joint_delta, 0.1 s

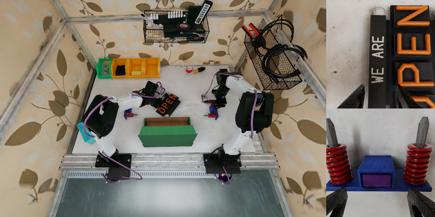R joints -1 105 78 -64 0 -90, 331 -309 85, -1 0 -100, 100 0 -1, 62. L joints -33 107 64 -14 3 3, 377 57 63, 45 -32 -84, -60 -80 -1, 34. Camera -114 -4 840, 49 3 -87, 0 -100 -4

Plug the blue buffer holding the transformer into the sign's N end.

R500500500500500500499 L506501496519506503499
